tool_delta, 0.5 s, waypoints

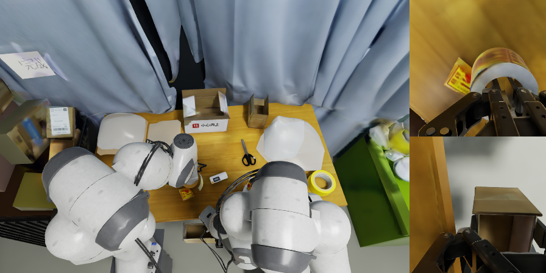R 54 1160 196, -2 100 9, 2 9 -100, 66. L -77 1057 413, -2 100 2, 55 -1 83, 14. Camera 1127, 0 86 51, 100 0 0

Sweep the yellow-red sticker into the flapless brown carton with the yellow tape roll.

R503499497500500500499 L546499504501497428526
